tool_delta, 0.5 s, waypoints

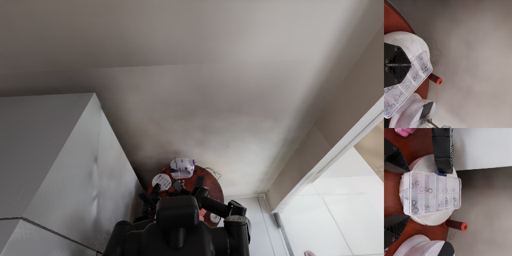R -205 1328 556, -64 57 51, 62 -1 78, 67. L -292 1297 559, 6 38 92, 92 -38 10, 0. Camera 1346, -2 75 66, 100 2 0

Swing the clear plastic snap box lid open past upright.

R499495501502500500459 L540532496502501499500
